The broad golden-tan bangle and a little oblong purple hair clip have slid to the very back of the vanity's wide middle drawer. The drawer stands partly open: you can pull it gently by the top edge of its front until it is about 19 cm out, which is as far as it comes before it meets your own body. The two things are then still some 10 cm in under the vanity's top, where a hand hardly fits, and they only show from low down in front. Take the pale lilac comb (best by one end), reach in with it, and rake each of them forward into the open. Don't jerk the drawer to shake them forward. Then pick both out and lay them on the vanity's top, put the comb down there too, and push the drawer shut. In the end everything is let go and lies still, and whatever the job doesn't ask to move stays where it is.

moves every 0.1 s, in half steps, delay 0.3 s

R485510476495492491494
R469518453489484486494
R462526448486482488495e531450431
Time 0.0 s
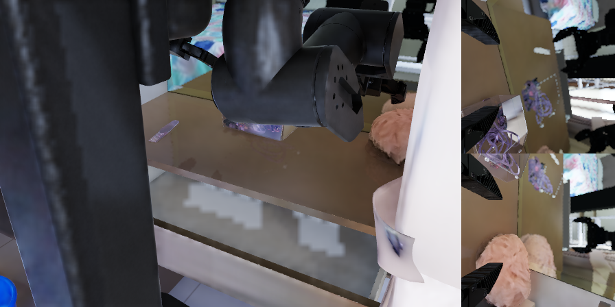C527 R574583472536556575590501456106e511534351 L483583535557558559571502430105e393536436

R463524450486482486492e537448434
R462524443486480483494
R462524448488484487500
R463524447486484486492
R460524444485482484494
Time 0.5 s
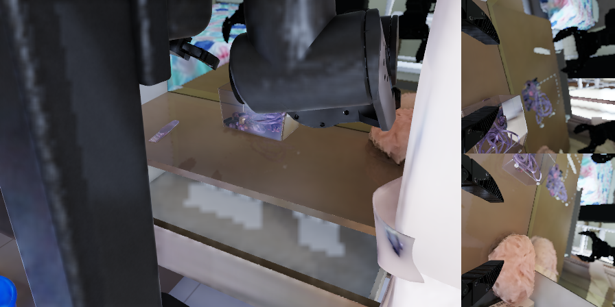C527 R568586462534558574594486469098e515525339 L483583535557558559571502430105e393536436

R463526447486484488495
R463524447488482487492
R462524443486480483494
R463526447488484487495
R463526447486484488492
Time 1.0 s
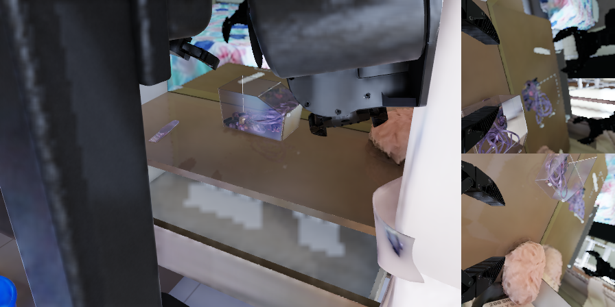C527 R560591449531562572594470485090e519513329 L483583535557558559571502430105e393536436

R462526443485482484494
R463522447488484487495
R460524447488484487492
R462524443486480486494
R462524448486482488495
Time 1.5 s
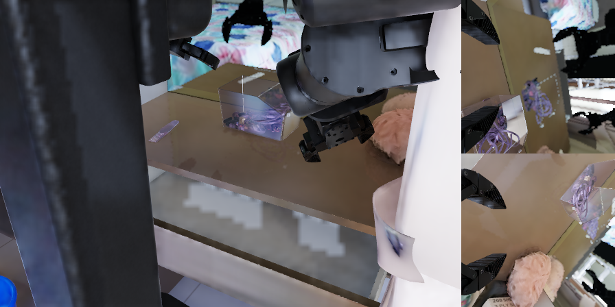C527 R552597435530566569589455504080e523503323 L483583535557558559571502430105e393536436

R463522447488484487493
R462524443488482484494
R463524447488484487495
R463524447486484488492
R462524443485482484493
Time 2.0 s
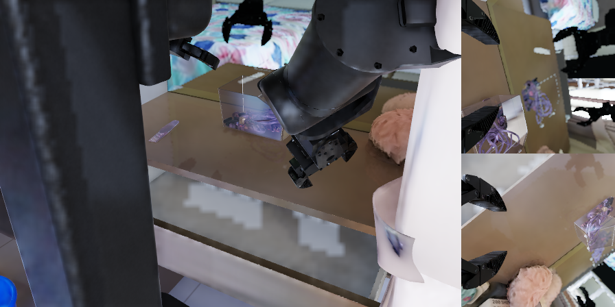C527 R543602423529569567580445522071e526496321 L483583535557558559571502430105e393536436

R464522445488484487495
R463522447488484487500
R463524444486482483500
R462522448488484487500
R463522447486484488500
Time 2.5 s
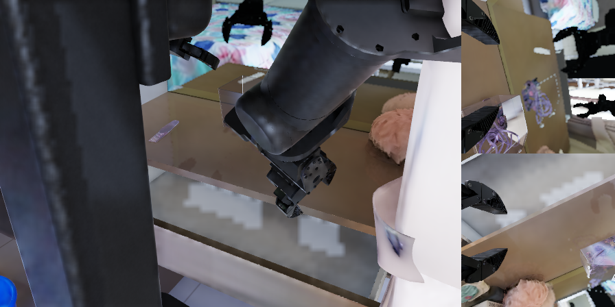C527 R535607409529572563567438540063e527492320 L483583535557558559571502430105e393536436

R466520447486484486500
R466520450489486488500
R477512470494492494500
R485510476494494494500
R485510476495492491500
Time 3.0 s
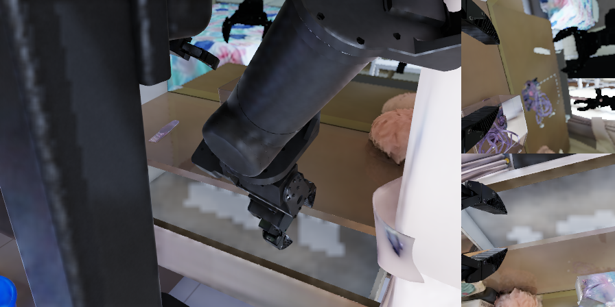C527 R527613396530575559551435557063e525491319 L483583535557558559571502430105e393536436

R482510476493494493500
R486508483494494494500
R489506488497496497500
R490506487497496497500
R492506488499496496500
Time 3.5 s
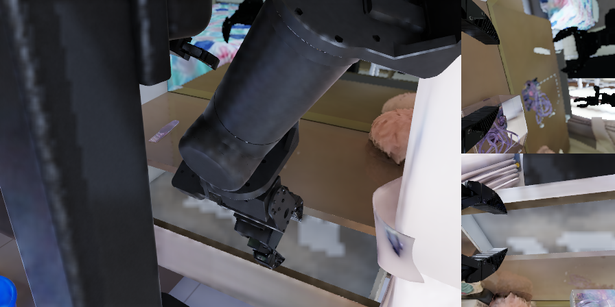C527 R523615390531576557543435563063e523491319 L483583535557558559571502430105e393536436

R492506488499496496500
R493504490496496496500
R496502493
hold
hold
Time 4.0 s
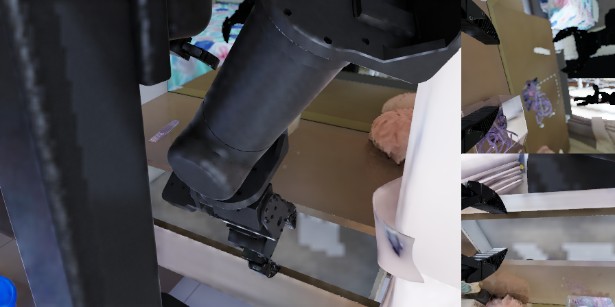C527 R520617386531577557538436566063e521492319 L483583535557558559571502430105e393536436

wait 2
R499528501
R499556501
R503568503
R504568504
R503564503
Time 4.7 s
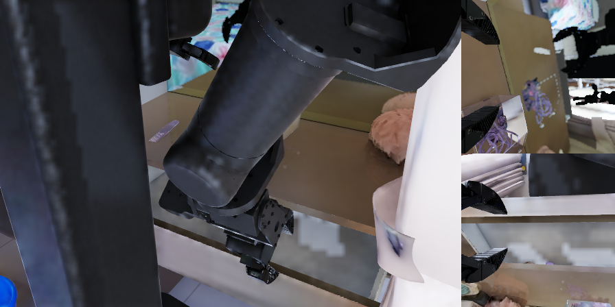C527 R520620385531577556537436567063e520494320 L483583535557558559571502430105e393536436

R501554501
R501540501
R496520493
R490508484
R486504477
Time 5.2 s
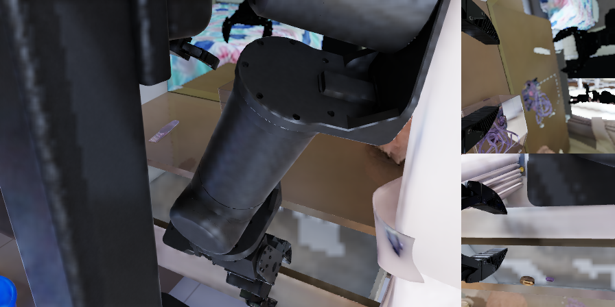C527 R520635385531577556537436567063e516506325 L483583535557558559571502430105e393536436

R486504477
R484504474
R482506470
R481506468
R481506468
